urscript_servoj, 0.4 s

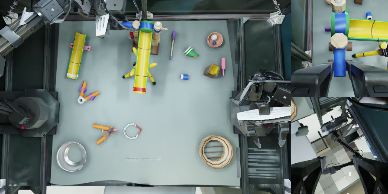R joints -35 -31 54 41 123 71, -99 -392 241, -87 -32 -36, 12 -87 48, 49. L joints 51 14 0 140 -58 -105, 314 66 185, -5 -66 -75, -99 12 -4, 17. Camera 3 -2 854, 7 0 -100, 0 -100 0
servoj([-0.6153, -0.5381, 0.9440, 0.7124, 2.1405, 1.2366]) # right
rq_move(51) # right
servoj([0.8902, 0.2426, -0.0044, 2.4394, -1.0082, -1.8327]) # left
rq_move(185) # left

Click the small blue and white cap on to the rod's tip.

servoj([-0.7569, -0.4927, 0.9114, 0.6302, 2.0597, 1.2576]) # right
rq_move(48) # right
servoj([0.8900, 0.2510, -0.0115, 2.4503, -1.0237, -1.8393]) # left
rq_move(242) # left
